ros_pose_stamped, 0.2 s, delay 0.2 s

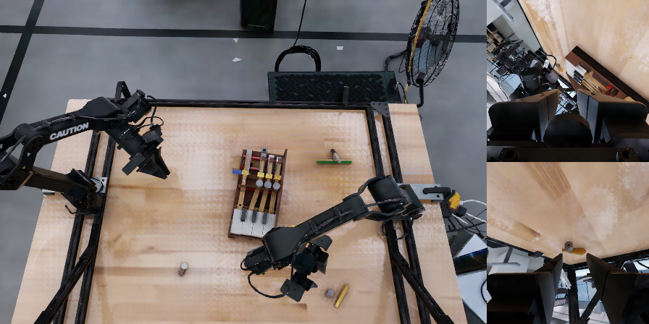R -204 -199 61, -31 -54 -78, 84 -54 3, 36. L 48 218 156, -55 -70 -46, 73 -12 -68, 19. Camera -321 20 1040, 42 -1 -91, 1 -100 2
right_pose: {position: {x: -0.2045, y: -0.1986, z: 0.0613}, orientation: {x: 0.829, y: 0.449, z: -0.283, w: 0.174}}
right_gripper: {position: 0.0359}
left_pose: {position: {x: 0.0479, y: 0.2180, z: 0.1559}, orientation: {x: 0.539, y: 0.662, z: -0.521, w: 0.013}}
left_gripper: {position: 0.0194}

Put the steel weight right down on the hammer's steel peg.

right_pose: {position: {x: -0.2312, y: -0.2199, z: 0.0491}, orientation: {x: 0.795, y: 0.474, z: -0.326, w: 0.192}}
right_gripper: {position: 0.0362}
left_pose: {position: {x: 0.0476, y: 0.2183, z: 0.1554}, orientation: {x: 0.539, y: 0.662, z: -0.521, w: 0.012}}
left_gripper: {position: 0.0180}
